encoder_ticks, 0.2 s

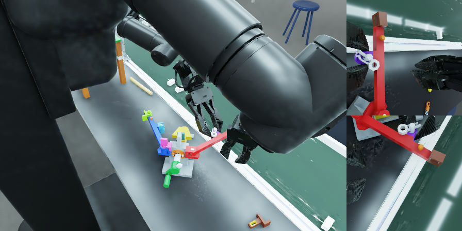R joints -24 -66 52 -111 -83 65 -16, 258 -288 101, -1 15 -99, 51 -85 -14, 21. L joints -34 20 -77 -86 13 24 -29, 296 -164 84, -3 -73 -68, -100 7 -2, 25. Camera -169 -601 717, 42 62 -66, 83 -56 0
1774,1300,2636,786,1108,2791,1861,21,1661,2278,1170,1066,2190,2327,1721,25

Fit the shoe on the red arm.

1753,1338,2606,950,1105,2867,1929,21,1662,2280,1168,1069,2187,2327,1723,0
